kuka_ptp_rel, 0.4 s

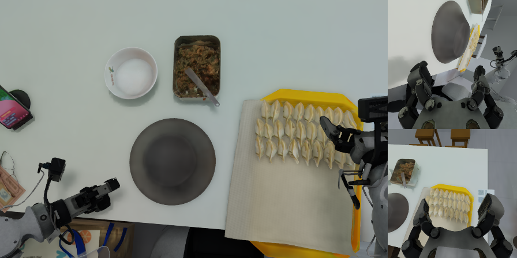R joints -89 -75 90 -127 -73 1 63, 460 -230 211, 82 15 -55, 17 -99 -3, 120. L joints 40 -2 12 -107 -48 -25 -15, 270 287 101, 46 -69 -56, 31 -47 83, 100. Camera 305 23 859, 16 10 -98, 7 -99 -9

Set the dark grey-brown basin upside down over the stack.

END
